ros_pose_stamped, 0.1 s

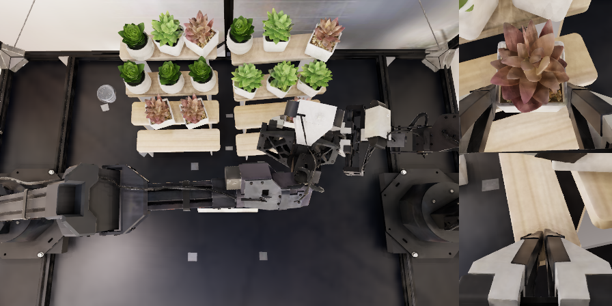R 168 -209 67, 11 86 -49, 99 -14 -1, 0. L 193 -149 127, 75 -16 -64, -20 -98 2, 50. Camera -4 -4 713, 21 0 -98, 0 -100 0
right_pose: {position: {x: 0.1681, y: -0.2091, z: 0.0668}, orientation: {x: -0.652, y: -0.566, z: -0.378, w: 0.334}}
right_gripper: {position: 0.0000}
left_pose: {position: {x: 0.1930, y: -0.1490, z: 0.1266}, orientation: {x: 0.901, y: -0.086, z: 0.421, w: 0.049}}
left_gripper: {position: 0.0504}

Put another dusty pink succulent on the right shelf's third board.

right_pose: {position: {x: 0.1660, y: -0.2109, z: 0.0623}, orientation: {x: -0.654, y: -0.571, z: -0.369, w: 0.331}}
left_pose: {position: {x: 0.1943, y: -0.1473, z: 0.1246}, orientation: {x: 0.904, y: -0.084, z: 0.417, w: 0.046}}
left_gripper: {position: 0.0294}
